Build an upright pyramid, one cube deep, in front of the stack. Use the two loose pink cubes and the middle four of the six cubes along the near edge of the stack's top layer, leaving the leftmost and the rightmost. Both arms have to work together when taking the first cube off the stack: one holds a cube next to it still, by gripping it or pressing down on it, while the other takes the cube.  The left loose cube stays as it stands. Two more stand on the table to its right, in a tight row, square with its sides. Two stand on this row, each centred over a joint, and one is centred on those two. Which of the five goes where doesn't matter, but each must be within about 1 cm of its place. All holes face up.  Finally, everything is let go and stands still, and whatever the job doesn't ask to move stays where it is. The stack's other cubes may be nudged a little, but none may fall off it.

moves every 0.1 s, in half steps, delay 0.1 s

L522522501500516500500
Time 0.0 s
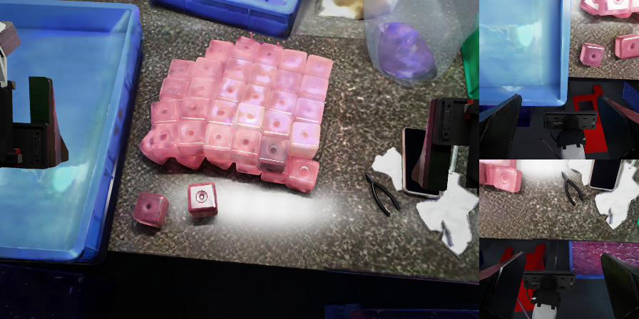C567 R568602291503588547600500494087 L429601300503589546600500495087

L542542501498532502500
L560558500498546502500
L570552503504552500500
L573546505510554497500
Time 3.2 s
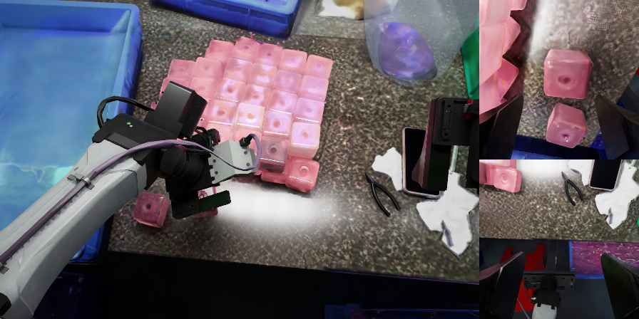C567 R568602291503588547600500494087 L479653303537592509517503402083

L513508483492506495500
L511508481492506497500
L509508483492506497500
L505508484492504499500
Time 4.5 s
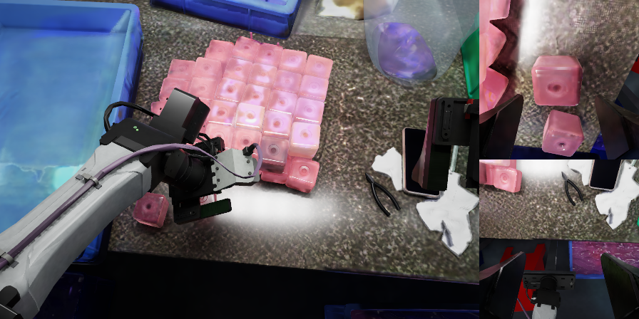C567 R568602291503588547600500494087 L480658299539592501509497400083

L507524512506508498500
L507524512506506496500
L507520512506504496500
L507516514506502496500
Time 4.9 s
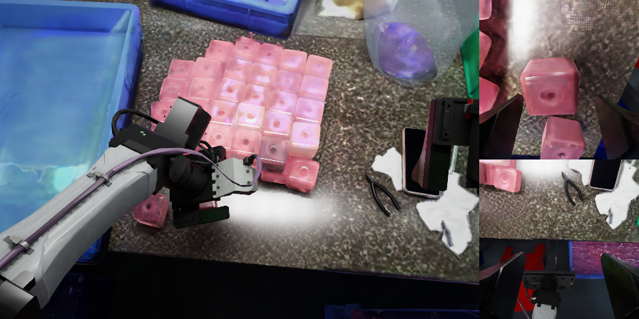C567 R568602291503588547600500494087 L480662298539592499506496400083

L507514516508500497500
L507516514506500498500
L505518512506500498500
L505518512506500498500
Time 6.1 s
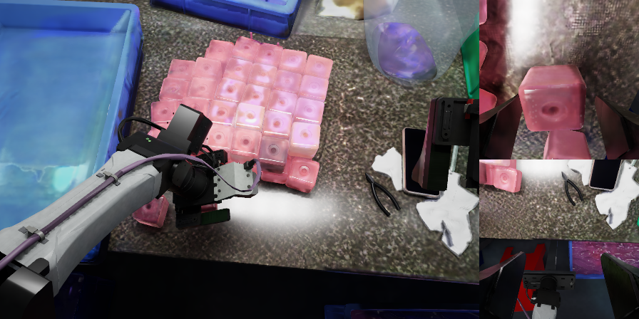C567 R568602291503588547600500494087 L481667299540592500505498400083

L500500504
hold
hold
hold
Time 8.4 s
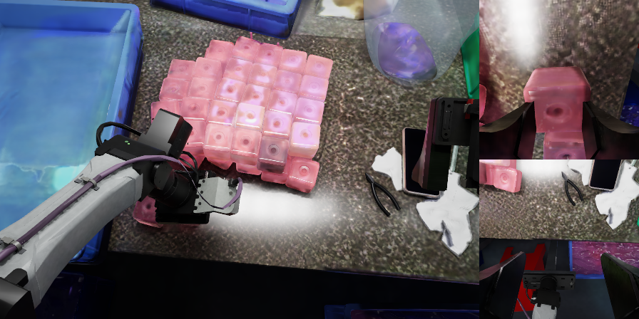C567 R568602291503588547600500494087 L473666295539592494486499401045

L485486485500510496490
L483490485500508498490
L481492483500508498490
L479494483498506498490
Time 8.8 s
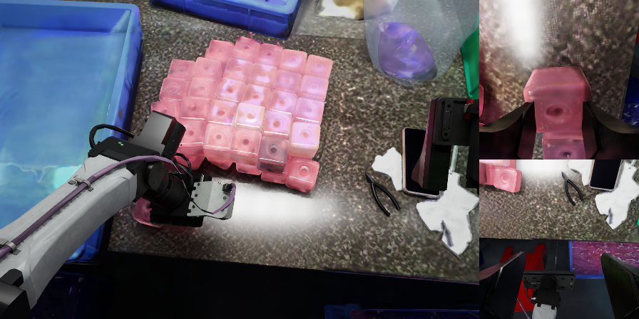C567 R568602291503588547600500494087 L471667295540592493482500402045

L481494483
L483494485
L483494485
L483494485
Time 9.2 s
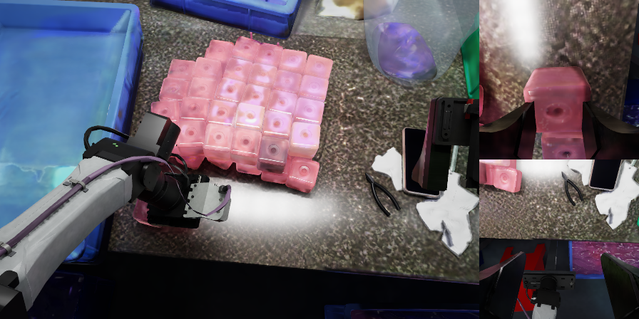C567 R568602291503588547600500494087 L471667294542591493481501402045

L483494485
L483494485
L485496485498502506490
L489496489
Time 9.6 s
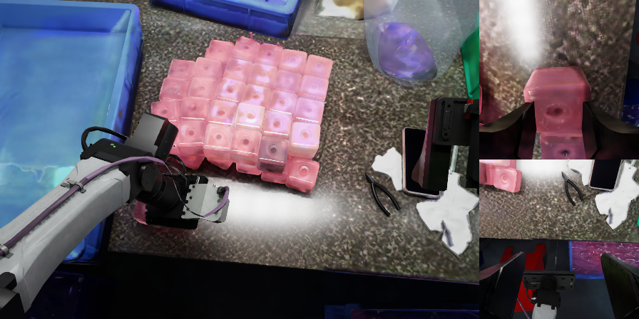C567 R568602291503588547600500494087 L470667293541591492480500402045

L494494494
L498496500
L502496504
L504496506
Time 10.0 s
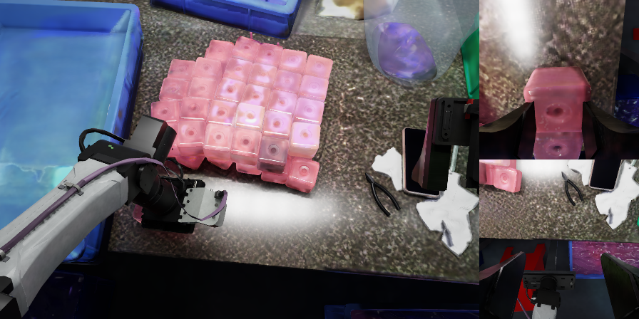C567 R568602291503588547600500494087 L468666292539592491480498402045

L504496506
L504496506
L504498506
L504498506
L502498506
L502498506
L502498506
R487510509500502502500 L502500506
R471522516500502506500 L503502508502502498490
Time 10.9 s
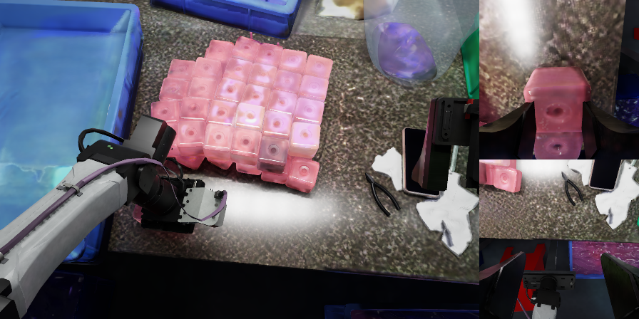C567 R567602291502589546600500494087 L468666292539592491480499402045

R460530525503504508500 L503502508502502498528
R456528529505506508500 L505502508502502498528
R452524535509510507500 L504476506500502498520
R450522537513512509500 L504452506
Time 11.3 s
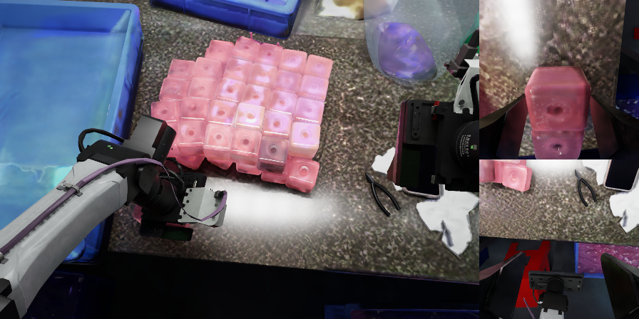C567 R561608294498590543600504496087 L468666292539592491480499402071

R450524537513512509495 L509428509498490494495
R452520537513514509495 L511418507495480490495
R452516539515514509495 L519428509487468485489
R451516541515514509500 L527440516483458481492
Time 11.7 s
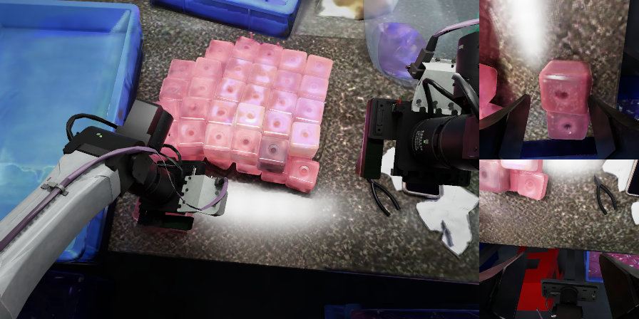C567 R551616299494590543599510494083 L470655296542591497485503401064

R450520539513514509500 L540452525478452477488
R451522541513514509500 L548460533476450476492
R451526543513514509500 L553468541474448474488
R451530545511514511500 L557476546474448474492
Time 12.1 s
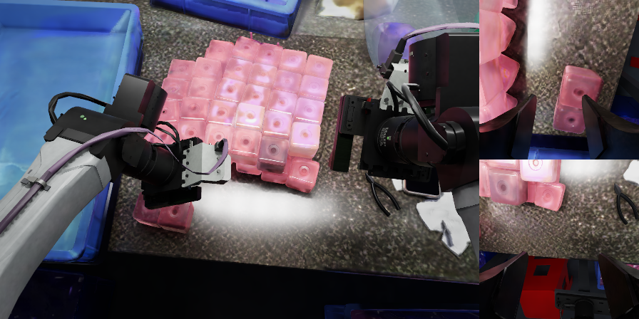C567 R542621303491588546599514491082 L475646302550586504507500400050

R451530547509514511495 L560478552476448474488
R449534549509514511495 L564474560478448473492
R449538549507514510500 L567472568482450471488
R449540547507512510500 L569472572484450471492
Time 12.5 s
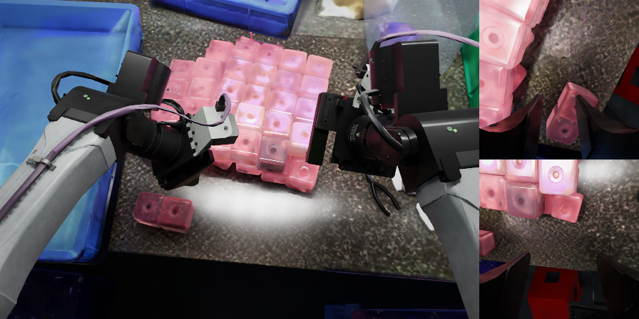C567 R534627308488587548597520488077 L480641309556582510532490406035

R453538547507512512500 L571478567484450471488
R455538543509512511500 L574480565484452471492
R457536541509512511500 L574486563486452471487
R458534539509512511500 L570490562488454471492
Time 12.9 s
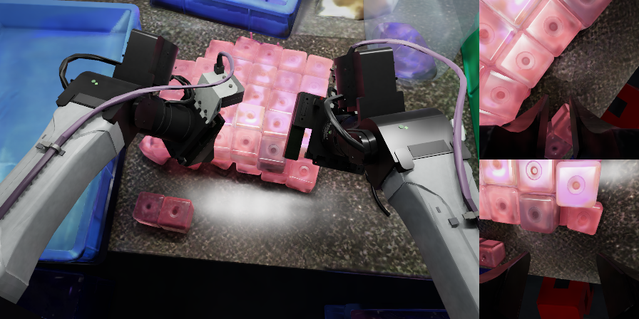C567 R527634312485586549596524486077 L488638317560577519552480417020

R470524534507510508500 L555496550492464476495
R476522530507510508495 L551502549493466478493
R480520527507510508495 L547510547493468482494
R481524521505508508500 L545516545493468484500
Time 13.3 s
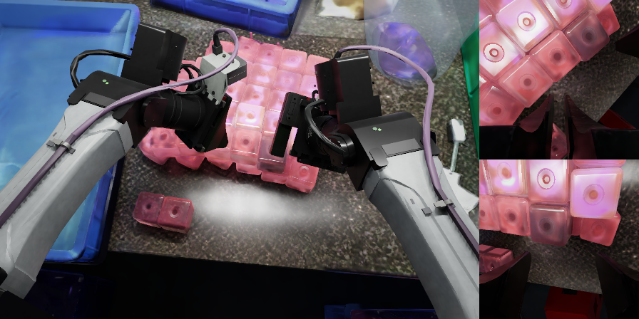C567 R523638315483585551594528484073 L494635321564572527563471428008

R485520519504508506500 L535522538495476488500
R485516517504506504500 L530526532495478490492
R485514517504506504500 L526532528495480490492
R485516515504506504500 L528536526495480492500
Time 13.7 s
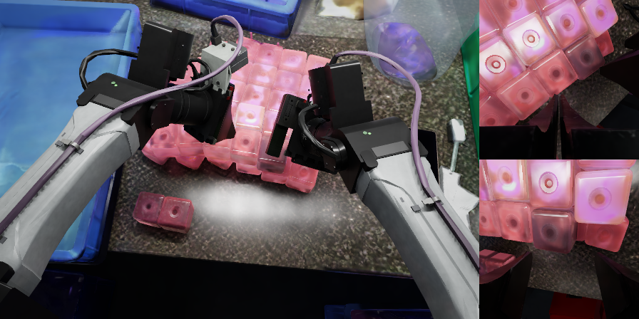C567 R521640317482584552594531483073 L497635324564569532569466436000

R487520515502506504500 L528536526495480492500
R487520515502506504500 L530532526497478490500
R489516515502506504500 L526530526497482492500
R493510511 L520528523498488494500
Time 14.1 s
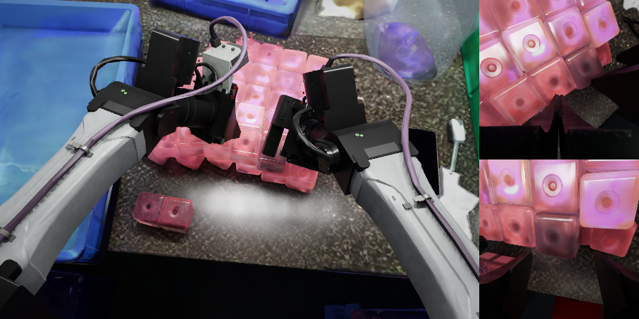C567 R519642317482583552593532482073 L499637325563569536573463443000

R495506508 L516520523502492496500
R495504508 L513522519502494498500
R497506508 L513524517
R496506506 L513526515
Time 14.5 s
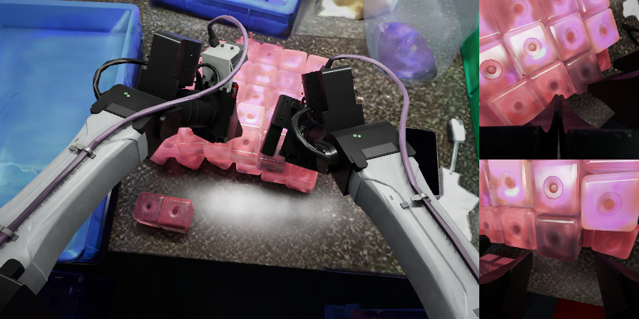C567 R519642318481583553592533481073 L500637326563567538574462444000

R496506506 L511522513
R498504504 L507516510
L502506506
hold
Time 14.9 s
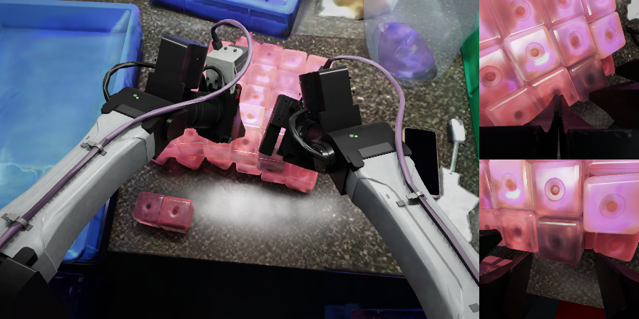C567 R518643319482583553592533480073 L501640328563568539575462445000

hold
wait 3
R498504496 L508514495498504500500
R494510494500502500500 L518526495498508500500
R489514491 L518536495498508500500
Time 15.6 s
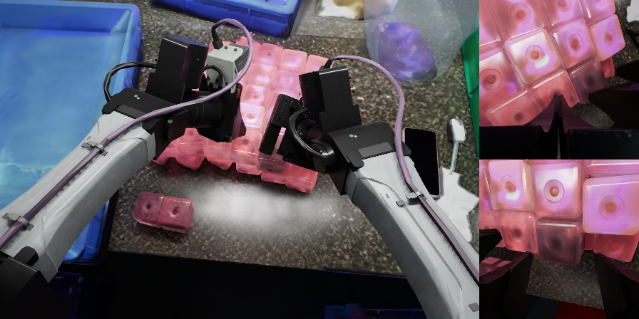C567 R518644318482583553592533480073 L502641328563567538574462445000

R487514491500504500500 L514538497500508500500
R492512497 L506530500
R496512500 L504524504504504498500
R500512504 L504516502
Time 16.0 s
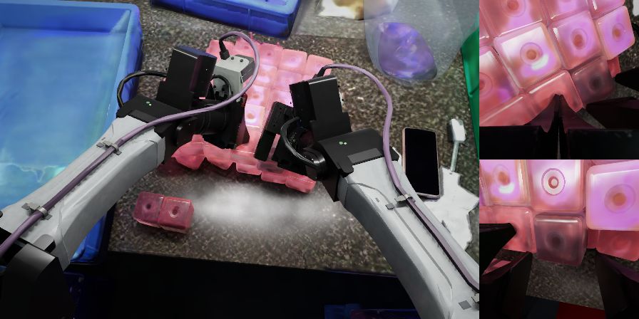C567 R517647317483584552592532478073 L503646327563568537574462444000

R500514504 L504514500
R498512504 L502514498
R500514502 L500514496
R502512502499498492500 L500514494
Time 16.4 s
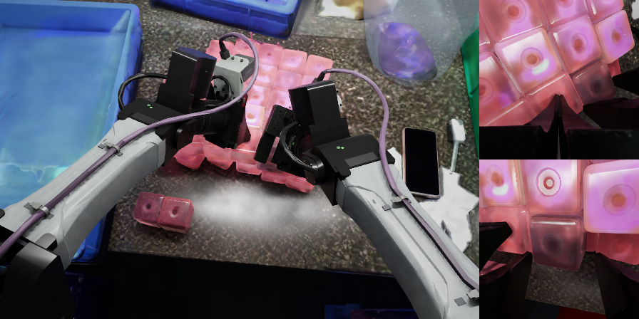C567 R517649317483583553592533478073 L504646328564567538573462443000

R506514500497496484500 L500514494
R510510503494490470494 L500514494
R512504505491484458494 L500512496
R513500509491478451489 L500512494
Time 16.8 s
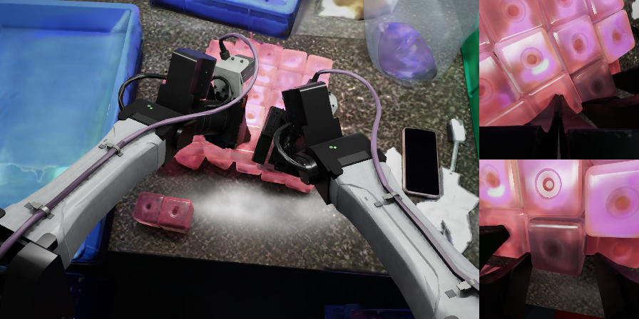C567 R516651318489585552595525480067 L504646328564566538573462443000

R513500507490476447493 L500512494
R514500501493480460500 L500512494
R516502499494488468500 L500510494
R514504497495494478500 L500510494
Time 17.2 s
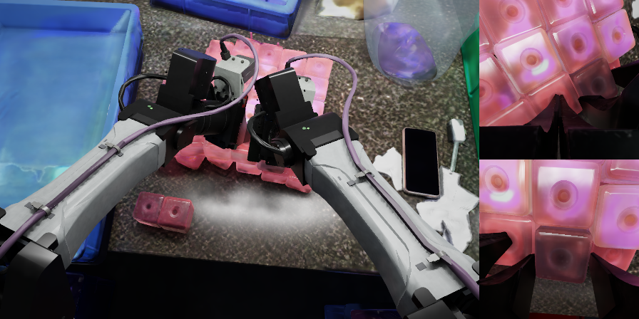C567 R516651320500586550599507488059 L504646328565566538572462442000

R510502495493494482500 L498510496
R508498493495494488500 L498510496
R506496494495494492500 L498510496
R506496494495494492500 L498510496
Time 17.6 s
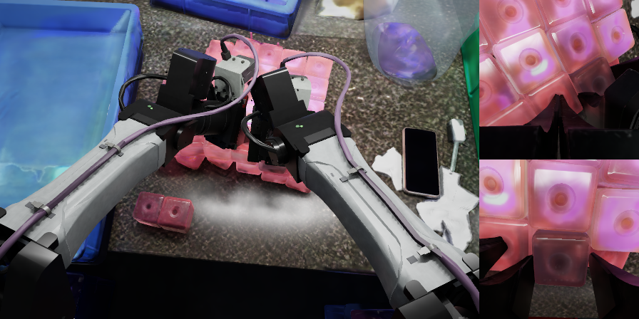C567 R517652321504587550599502489059 L504646328565566538572462442000

R506496494495496492500 L498510496
R504496494496496494500 L498510496
R504496494496498496500 L496510496
R504498494 L496510496
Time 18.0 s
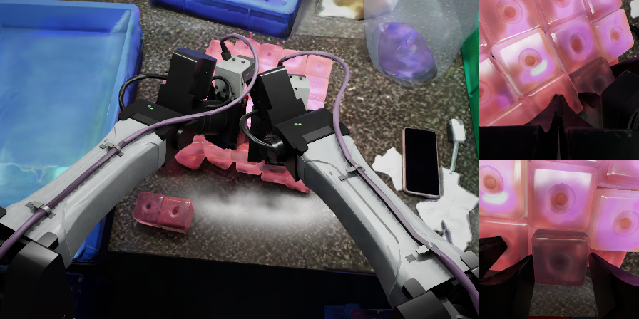C567 R517651320505587549600499490059 L504646328565566537572462442000

R502498496 L496510496
L496510496
L496510496
L496510496
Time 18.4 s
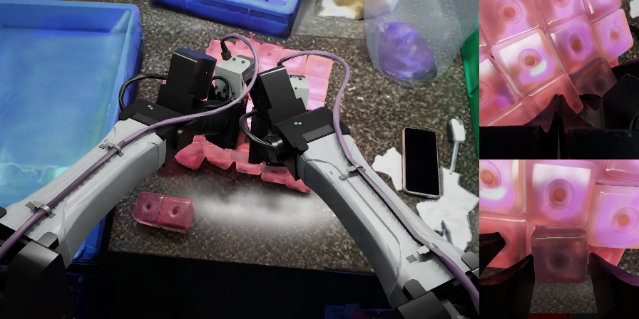C567 R517651320506588548600499491059 L504646328565566537572462442000

L496510496
R500500502500500500477 L496510496
R500500502500500500477 L496510496
R500500502500500500485 L496510496
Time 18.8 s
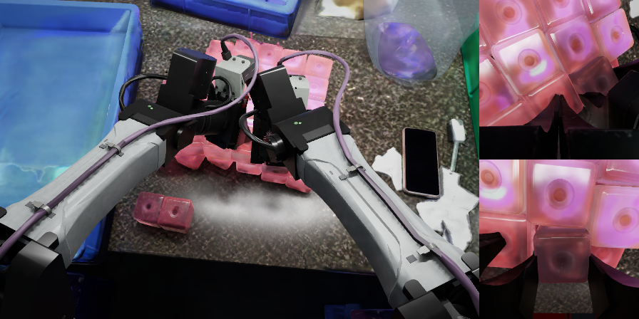C567 R517651320506588548600499491045 L504646328566566537572462441000

R500500500500500500492 L496510496
R500500500500500500492 L496510496
R500500500500500500492 L496510496
R500478494 L496510496
R497456486 L496510496
R496432476 L496510496
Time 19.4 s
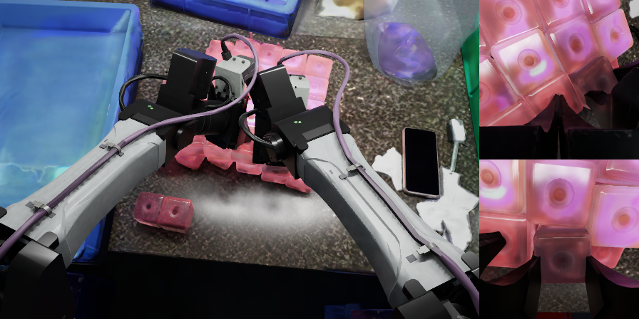C567 R517650319506588547600498491045 L504646328566566537571462441000

R498416468 L496510496
R503414458 L494510496
R509414451 L494510496
R511414447506504504490 L494510496
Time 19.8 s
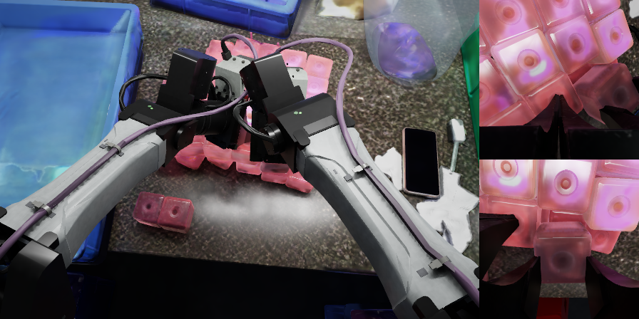C567 R516641316506589546600497493045 L504646328566566537571462441000

R509416447506506504490 L494510496
R507416449506506504490 L494482496
R507414451504508504490 L494454496
R489422459504510504490 L476432494
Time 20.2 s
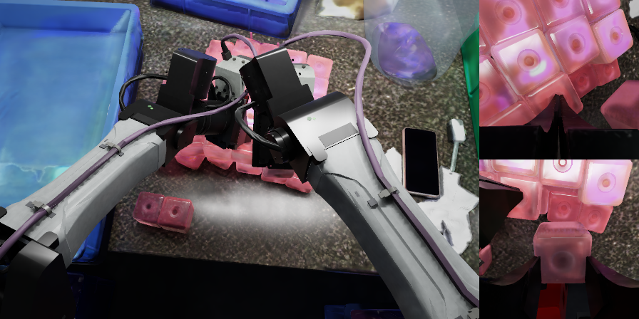C567 R516631310505588546600497494045 L504646327565566536572461442000

R474430464504512504490 L455412493
R466444468504512502490 L448402495
R460472473502512502490 L432392497506496498514
R460498477498514500490 L420384495512496497507
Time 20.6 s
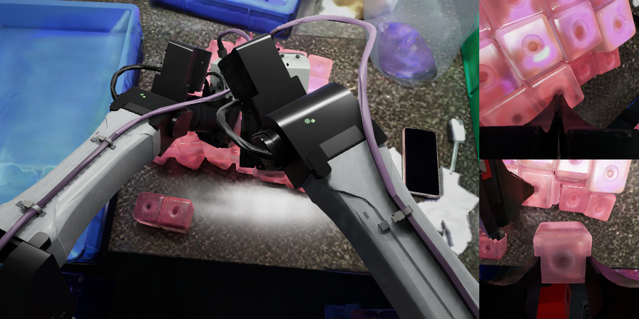C567 R509620306504586550600500493045 L498645326562572531574460445002

R457518479496514498490 L415370492516496495505
R469516486496514498490 L440376496520498495500
R467516488500514500490 L442382496520496497508
R461516489502514502490 L435390494518492503509
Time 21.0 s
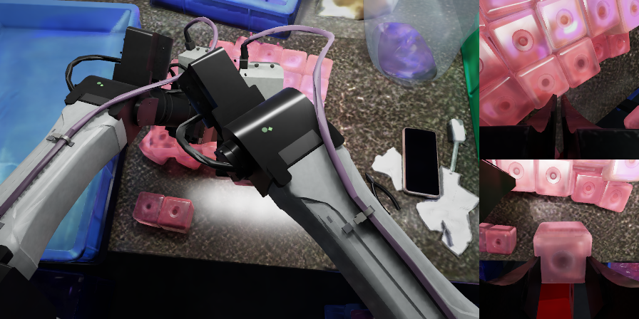C567 R502623304506588547600498492045 L487639325559574533576462448008

R449524487502514502490 L419390491518488505506
R461520491502512502490 L432394497520490503500
R457524493502514502490 L432398498520488507510
R449526493504514504490 L430406499521486513510
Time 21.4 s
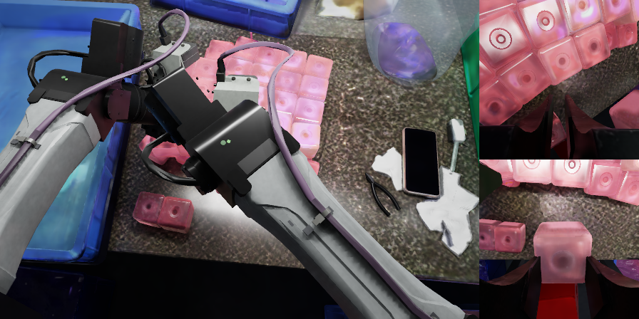C567 R495627301507588546599497490045 L477635324556576534579464451017

R447526493504514502490 L432412498521484513506
R435532490504512504490 L420410499521480517511
R433532492506514504490 L416408500521478519510
R444524496506514504490 L424410499521480517506
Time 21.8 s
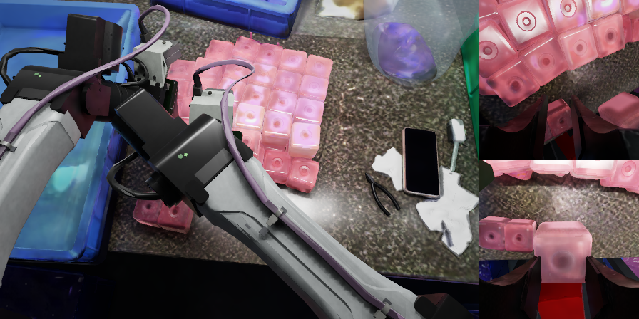C567 R485633298509589546599496489045 L468633323548580537584469456033

R438526496506514506490 L418412497521480519510
R434530496506514506490 L412412496521478521510
R446526496506514504490 L422412497521480519507
R441532494506514504490 L412410496523478521511
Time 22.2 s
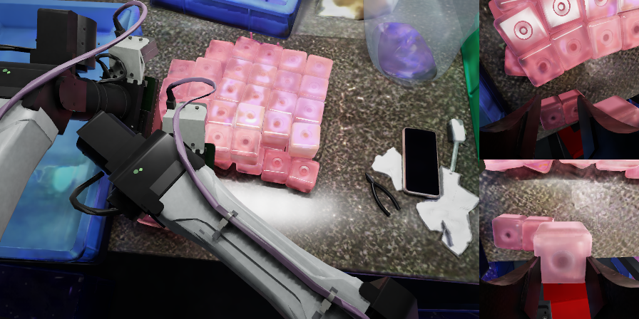C567 R474638296509588546599496487045 L458631323538583540590477463042

R441534494506514504490 L407410494522478523510
R454526499506514504490 L421414493521480519506
R462528499504512502490 L426412495521482519510
R472524500504512502490 L431416493521484519509
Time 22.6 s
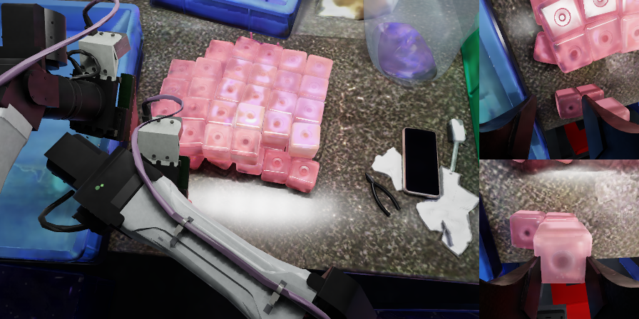C567 R465644294509588546599497485045 L448630323529586543594484470056

R474522500504512502490 L431414493521482519506
R482518497504510500490 L441418492521484517500
R488518499504508500490 L449416491521486515509
R494514500504508500490 L453416493523488513509
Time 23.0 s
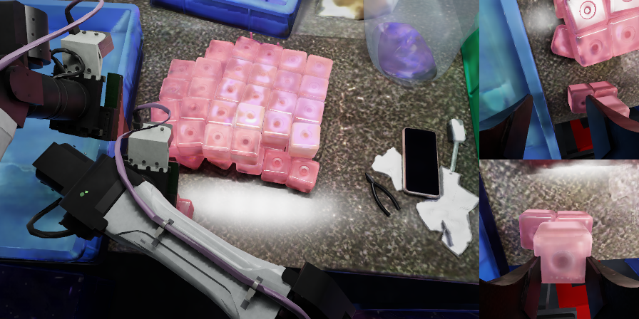C567 R461647293510588547599498483045 L441629323522587544596489474065

R496514504504508500490 L455416493523488513505
R496516504504508500490 L457418493523488513500
R494518502504506500490 L459416493523488513500
R492518503504506502490 L460416495523488513500
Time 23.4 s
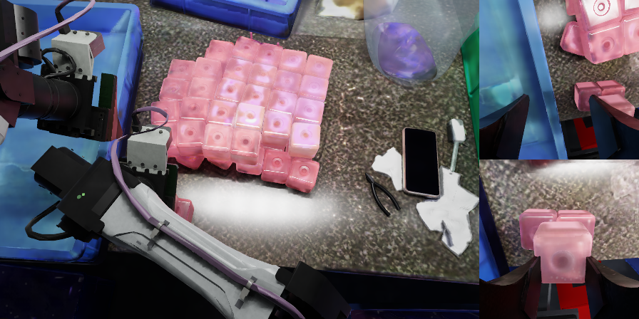C567 R461648293511588547598497483045 L438629323518588544597492476070

R492518503504506502490 L460414495523488513500
R494518504504506500490 L464416494523490511500
R496520504504506500490 L471418492523490511500
R498518504504506500490 L475422492523492509500
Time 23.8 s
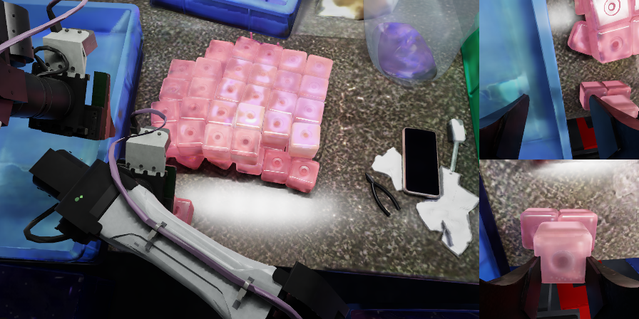C567 R461649293511588547598497483045 L435628323515588545597494478070

R498514504504506500490 L480422493523492509500
R498512504504506500490 L482422493522492507500
R500512504502506500490 L482424493520492507500
R500512502 L482424493520492507500
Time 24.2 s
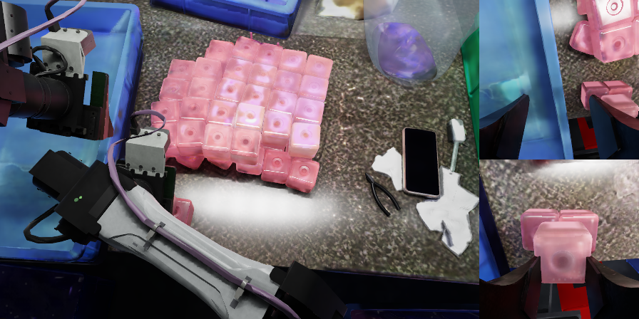C567 R460649293511587547598498481045 L434627323514588546598495479070

R500510502 L484428493520494507500
R502508502 L487448493514496503500
R500504500 L494476494506496502500
hold
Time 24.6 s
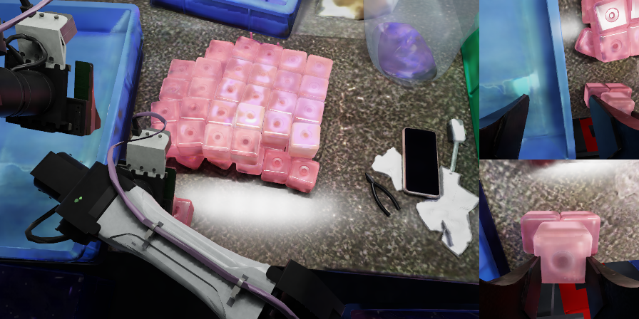C567 R460650293512587547598498480045 L432617322511583555598500481070

L500510500
L502510502
L502508502
L502508502
L502508502
L502508502
L502508502
L502508502
L502508502
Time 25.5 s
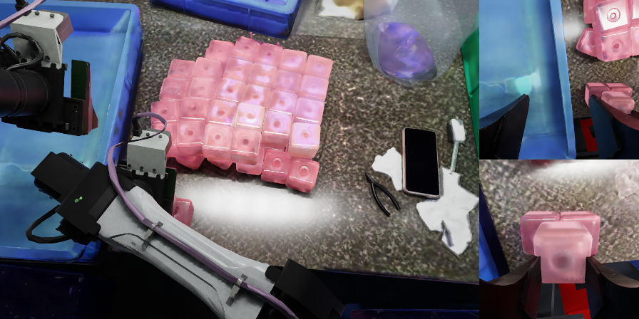C567 R460650294512587547598498480045 L432617322510583555598500482070

R498502502 L502508502
R496504502502496502490 L500506502
R498504502500496500529 L500506502
R500504502500498500529
R500500500500498500521
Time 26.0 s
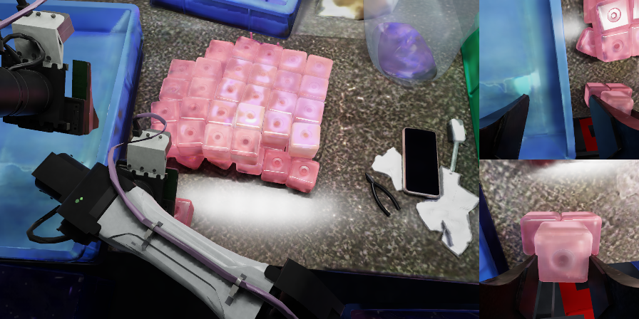C567 R460651294512587548598498480062 L432617322510584554598500482070

hold
hold
hold
hold
